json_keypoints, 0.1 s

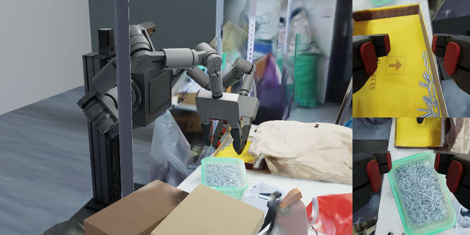R 492 -64 151, 0 45 -89, 100 -1 0, 106. L 462 144 34, -10 -66 -74, -98 20 -5, 106. Base. Head 0 30. Camera 890 -1707 884, -33 88 -34, 94 35 0
{"right": {"points": [491.7, -117.7, 258.7, 429.1, -63.3, 151.6, 555.1, -65.1, 151.1]}, "left": {"points": [474.9, 223.7, 122.6, 400.8, 156.9, 30.8, 524.1, 131.2, 36.6]}, "base": [0.0, 0.0, 0.000], "head": [0.000, 0.524]}

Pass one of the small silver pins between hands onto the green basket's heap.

{"right": {"points": [491.8, -117.8, 258.7, 429.1, -63.3, 151.6, 555.1, -64.9, 151.2]}, "left": {"points": [474.6, 221.3, 122.6, 400.9, 154.6, 30.8, 523.4, 128.8, 36.6]}, "base": [0.0, 0.0, 0.001]}
